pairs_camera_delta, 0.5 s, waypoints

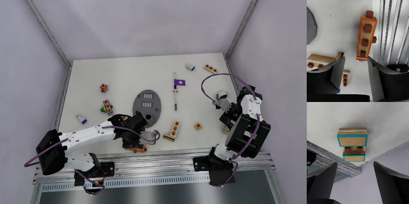R 442 124 961, 1 50 86, 65 -66 37, 84. L -111 202 925, 24 44 86, -8 90 -44, 51. Camera 974, -1 -51 -86

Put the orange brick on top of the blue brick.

R: position x=+0 y=+0 z=+1 rotation rx=-0.4 ry=+0.0 rz=+0.3 grip=-1 | L: position x=+8 y=+15 z=-6 rotation rx=-4.6 ry=+3.1 rz=+4.5 grip=+1
